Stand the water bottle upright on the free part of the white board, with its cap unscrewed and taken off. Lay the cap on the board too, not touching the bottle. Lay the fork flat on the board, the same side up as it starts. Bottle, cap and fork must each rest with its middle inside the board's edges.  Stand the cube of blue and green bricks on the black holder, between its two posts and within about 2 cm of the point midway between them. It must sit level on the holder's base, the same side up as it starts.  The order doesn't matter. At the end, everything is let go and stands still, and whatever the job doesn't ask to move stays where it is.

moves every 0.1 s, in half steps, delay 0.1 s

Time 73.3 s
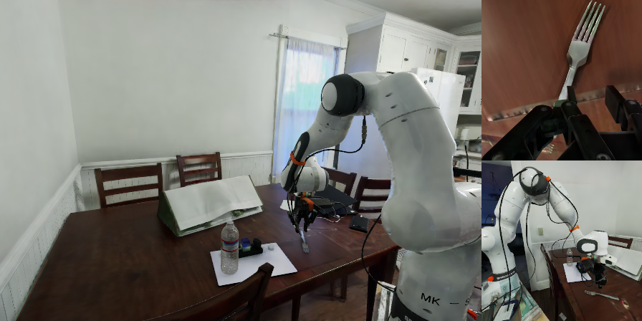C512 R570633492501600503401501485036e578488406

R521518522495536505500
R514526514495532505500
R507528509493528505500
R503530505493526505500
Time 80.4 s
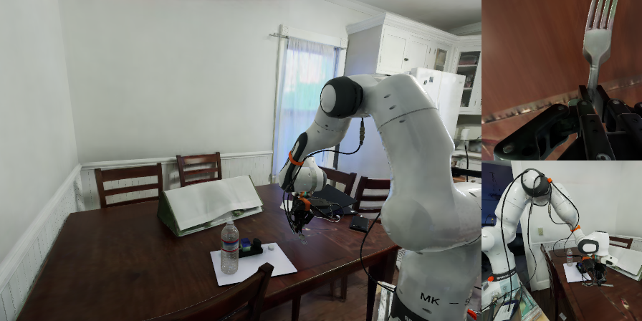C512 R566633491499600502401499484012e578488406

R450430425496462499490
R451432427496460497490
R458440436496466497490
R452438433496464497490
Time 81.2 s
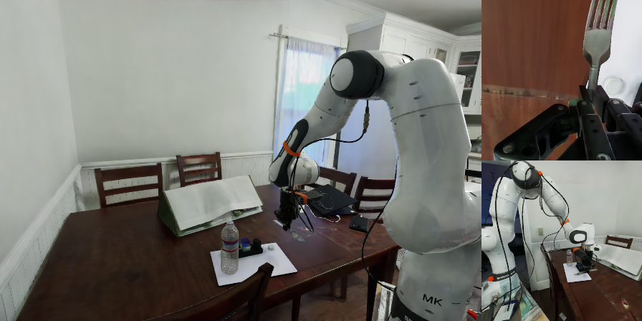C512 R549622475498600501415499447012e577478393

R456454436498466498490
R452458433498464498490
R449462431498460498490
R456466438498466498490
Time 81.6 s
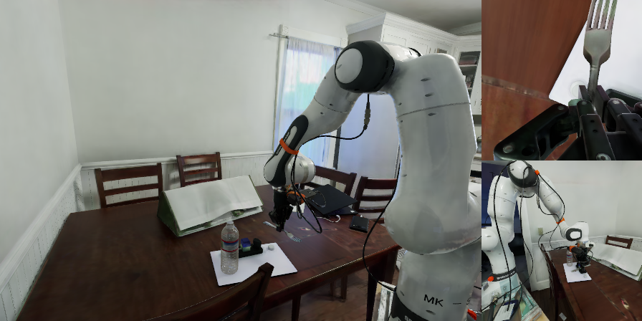C512 R539619466498600501428499430012e577475388

R452476435498464498490
R448484433498462498490
R459488442500466498490
R456504446500464498490
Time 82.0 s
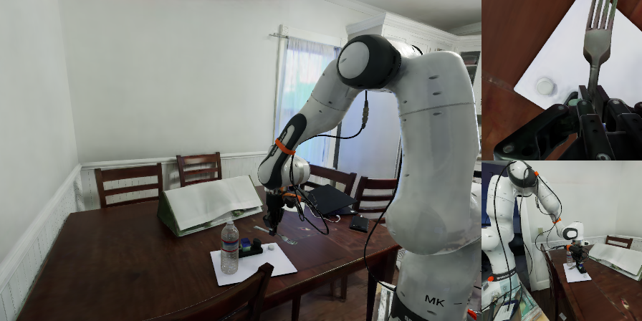C512 R532619458498600499441498420012e576474385

R458518450502462498490
R464520460502466498490
R467540468502462498490
R472558475502458498490
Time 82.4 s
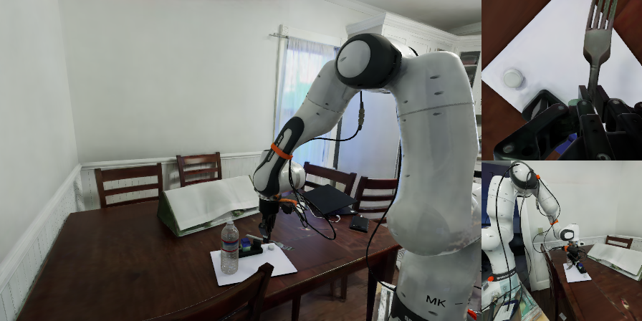C512 R526623450498600499457498410012e573475385

R480550487502468498490
R485556491502466500490
R488552498502464500490
R489542504502466500490
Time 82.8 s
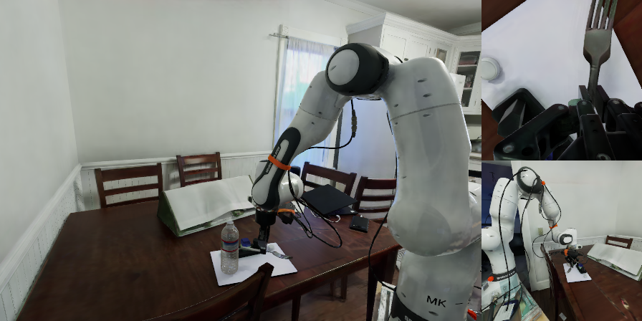C512 R523632446498600498474498403012e570478390

R492538509502474498490
R494532513502482498490
R493526517502488498490
R493522519502490500490
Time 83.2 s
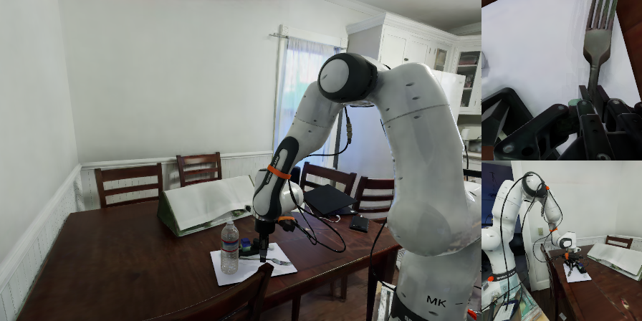C512 R523639445499600498488498401012e568482394

R495516519502492500490
R497512520
R497510520
R497510520
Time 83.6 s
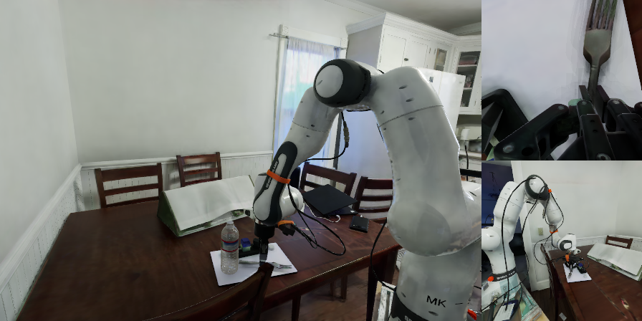C512 R522643445498600498491498400012e566484397

R497512520
R499506520
R499502520
R499498520
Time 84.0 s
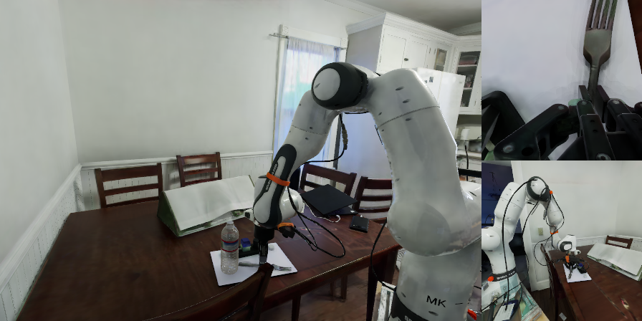C512 R522645445498600498492498400012e566486398

R499498520
R499498520
R499498520
R501498518
R502498512
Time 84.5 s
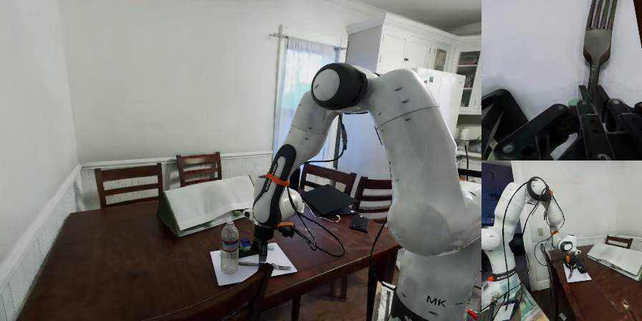C512 R522645446498600499492498400012e566486398

R501498504
hold
hold
hold
R500498498500502498526
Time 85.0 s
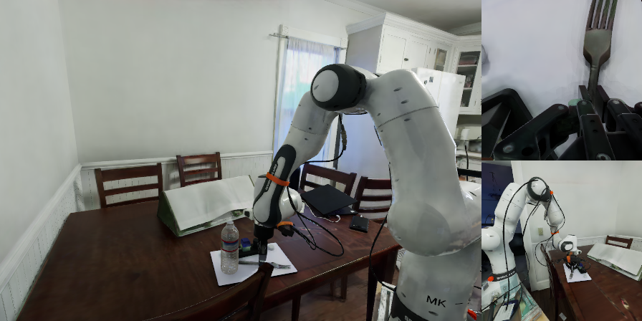C512 R522645447498600499492499400012e566486398

R500498498500502498526
R500498498500502498526
R500498498500502498516
R500498498500502498506
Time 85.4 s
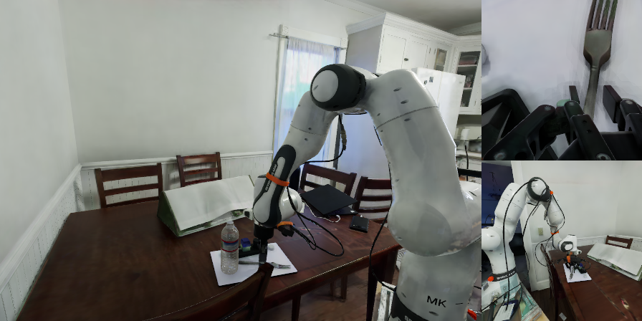C512 R522645447498600499493499400035e565486398

hold
hold
hold
hold
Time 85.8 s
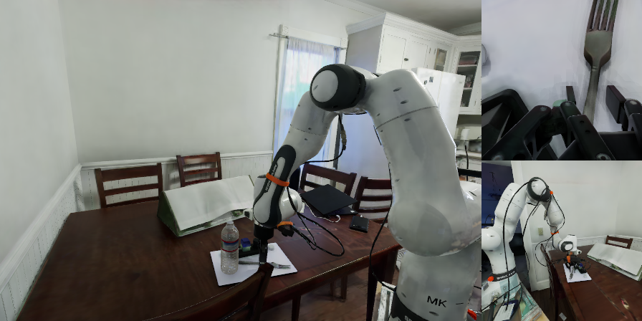C512 R522645448499600500493499400037e565486398

hold
hold
hold
R500482498
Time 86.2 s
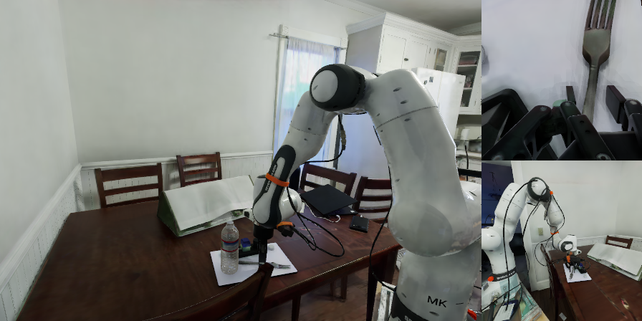C512 R522645447499600500492500400037e565486398

R502466498
R502434498
R503406496
R501370494498500502540
